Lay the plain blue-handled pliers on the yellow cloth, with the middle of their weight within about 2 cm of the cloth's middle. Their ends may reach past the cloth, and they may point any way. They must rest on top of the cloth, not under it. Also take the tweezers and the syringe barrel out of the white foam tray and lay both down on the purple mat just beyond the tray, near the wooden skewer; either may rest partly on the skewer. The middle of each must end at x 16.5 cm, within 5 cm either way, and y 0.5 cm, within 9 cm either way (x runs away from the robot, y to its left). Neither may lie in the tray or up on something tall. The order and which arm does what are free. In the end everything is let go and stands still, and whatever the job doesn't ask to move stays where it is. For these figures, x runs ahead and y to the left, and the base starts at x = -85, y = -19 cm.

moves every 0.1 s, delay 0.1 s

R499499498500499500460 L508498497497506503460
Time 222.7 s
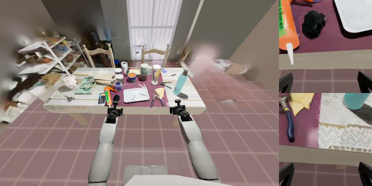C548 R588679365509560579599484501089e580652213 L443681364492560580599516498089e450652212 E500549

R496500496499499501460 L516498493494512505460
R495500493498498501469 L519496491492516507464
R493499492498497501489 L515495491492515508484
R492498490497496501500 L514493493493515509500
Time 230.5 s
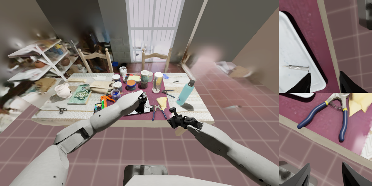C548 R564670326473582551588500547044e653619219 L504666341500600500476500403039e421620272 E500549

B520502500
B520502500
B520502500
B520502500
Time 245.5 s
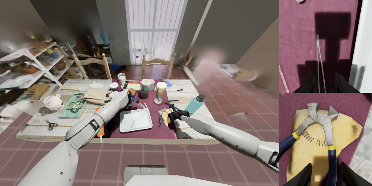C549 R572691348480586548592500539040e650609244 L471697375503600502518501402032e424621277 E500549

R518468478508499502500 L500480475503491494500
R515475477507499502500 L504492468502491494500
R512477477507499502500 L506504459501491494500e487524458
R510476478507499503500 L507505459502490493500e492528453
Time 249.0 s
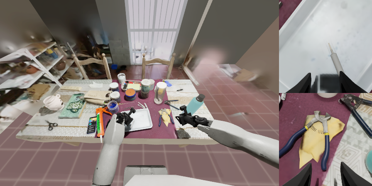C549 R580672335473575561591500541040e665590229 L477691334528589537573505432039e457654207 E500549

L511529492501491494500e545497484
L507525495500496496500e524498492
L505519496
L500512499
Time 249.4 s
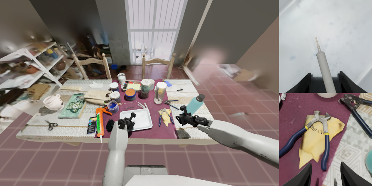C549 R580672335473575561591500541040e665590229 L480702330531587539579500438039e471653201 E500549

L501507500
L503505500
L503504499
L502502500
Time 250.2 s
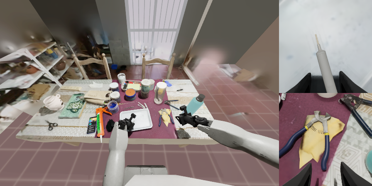C549 R580672335473575561591500541040e665590229 L480705330530587539579500438032e471653201 E500549

L501501499500500500475
L500501499500500500489
L500501499500500500489
L500500500500500500489
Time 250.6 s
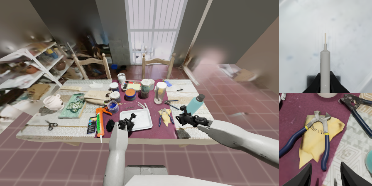C549 R580672335473575561591500541040e665590229 L480705331530587539579500439012e472653201 E500549

L500490500
L500480500
L498468505
L497463510
L496474510
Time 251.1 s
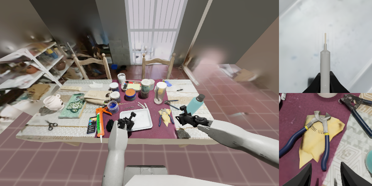C549 R580672335473575561591500541040e665590229 L481697331531587539579499439012e470654201 E500549

L497487507
L499499501
L500502498
L500502498
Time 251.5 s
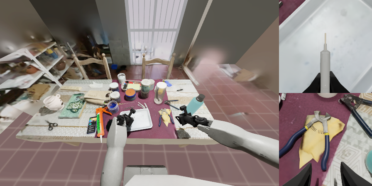C549 R580672335473575561591500541040e665590229 L480691335531586541579501438012e468654205 E500549

hold
hold
hold
L498500512501506501490
L496499524503511502490
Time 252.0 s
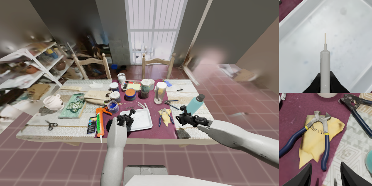C549 R580672335473575561591500541040e665590229 L480692334531586540578500438012e467654206 E500549

L491499535504515503490
L489492544506516503490
L492493533505512502490
L494495531504512502490e487497533
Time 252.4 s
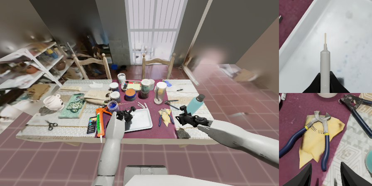C549 R580672335473575561591500541040e665590229 L478693345535586537565506424012e459654217 E500549

L496495534504516502490e485495538
L496500527502512502490
L491494533505511502490
L493493537506515502490
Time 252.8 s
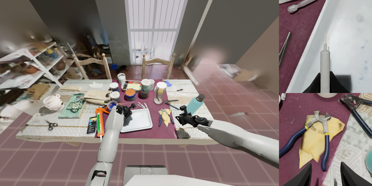C549 R580672335473575561591500541040e665590229 L477693355539586533550510414012e453652229 E500549

L493498528503512502490
L492493531504512502490
L494493536505515502490
L494499527502511502490
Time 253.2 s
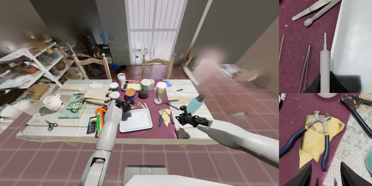C549 R580672335473575561591500541040e665590229 L475692366543585530533516407012e449649241 E500549

L492496531503510501490
L495497536504513501490
L494502529502510502490
L495505527502504501490
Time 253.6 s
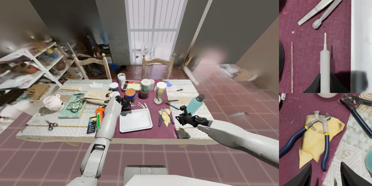C549 R580672335473575561591500541040e665590229 L473695376546586524517519403012e446643254 E500549

L496515524
L498523514
L503520505
L504514502
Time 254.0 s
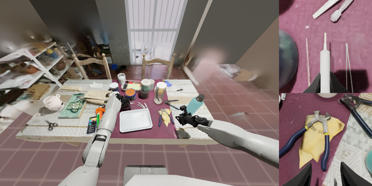C549 R580672335473575561591500541040e665590229 L470699385546585525515521403012e447639263 E500549

L503510502
L502506502
L502503503
L503499503
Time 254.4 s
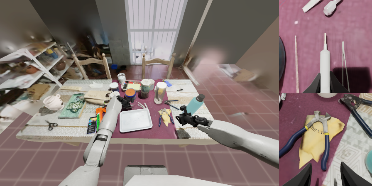C549 R580672335473575561591500541040e665590229 L471705384546586524515519403012e448639264 E500549

L503498502
L503498502
L503498502
L503498502501500499514
L502498502501500500513
L501498501501500500511
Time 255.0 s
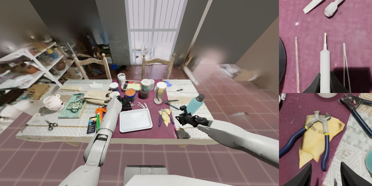C549 R580672335473575561591500541040e665590229 L471705384546585525515520403017e448638264 E500549

hold
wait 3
L500491499
L500482497
L500467492496500499517e488502494
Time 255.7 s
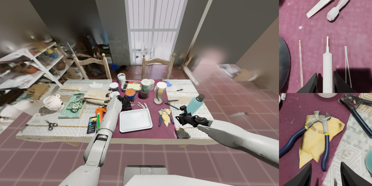C549 R580672335473575561591500541040e665590229 L472702385546585525514521403022e448639264 E500549

L497458489493499499517e484500496
L494454484491499499511
L495452481490500499500
L497458480490500499500
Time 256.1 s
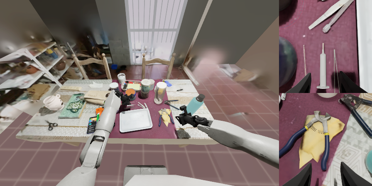C549 R580672335473575561591500541040e665590229 L473685379548586516514510402039e443639262 E500549

L496464483492499499500
L496481491496499500500e484497499
L496494497e487497500
L494502499
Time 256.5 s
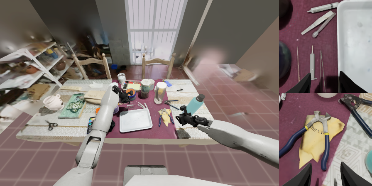C549 R580672335473575561591500541040e665590229 L473673374549587508514502401039e439638262 E500549

L496501500
L498501500
hold
hold
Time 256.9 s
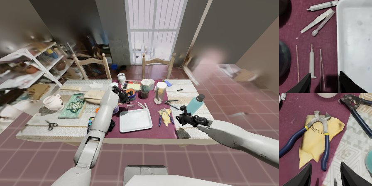C549 R580672335473575561591500541040e665590229 L472673374549587508514501401039e438638262 E500549

hold
hold
hold
hold
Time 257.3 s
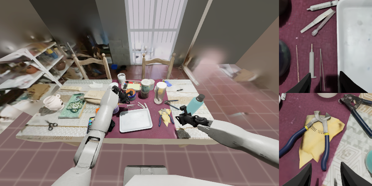C549 R580672335473575561591500541040e665590229 L472674374549587508514501401039e438638262 E500549

hold
hold
hold
hold
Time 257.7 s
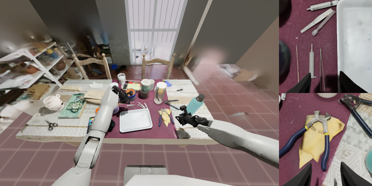C549 R580672335473575561591500541040e665590229 L472674374549587508514501401039e438638262 E500549

hold
hold
hold
hold
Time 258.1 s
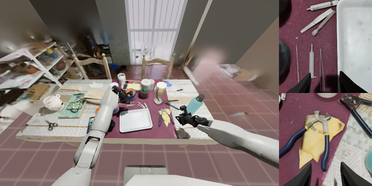C549 R580672335473575561591500541040e665590229 L472674374549587508514501401039e438638262 E500549

done
